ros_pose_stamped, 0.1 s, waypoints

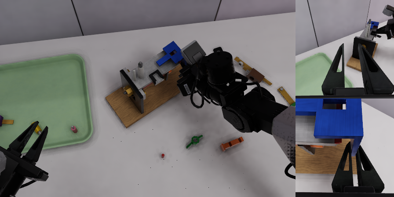R 460 -105 96, 79 34 -51, 46 -88 12, 6. L 283 229 257, 81 -58 0, -58 -81 0, 19. Camera 71 47 912, 36 -5 -93, -14 -99 0
right_pose: {position: {x: 0.4601, y: -0.1047, z: 0.0964}, orientation: {x: -0.836, y: -0.239, z: -0.489, w: 0.065}}
right_gripper: {position: 0.0061}
left_pose: {position: {x: 0.2828, y: 0.2295, z: 0.2567}, orientation: {x: 0.672, y: -0.214, z: 0.675, w: 0.216}}
left_gripper: {position: 0.0192}

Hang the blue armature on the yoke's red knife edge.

right_pose: {position: {x: 0.4608, y: -0.1024, z: 0.0967}, orientation: {x: -0.835, y: -0.239, z: -0.491, w: 0.068}}
right_gripper: {position: 0.0000}
left_pose: {position: {x: 0.2825, y: 0.2290, z: 0.2556}, orientation: {x: 0.672, y: -0.214, z: 0.675, w: 0.219}}
left_gripper: {position: 0.0197}
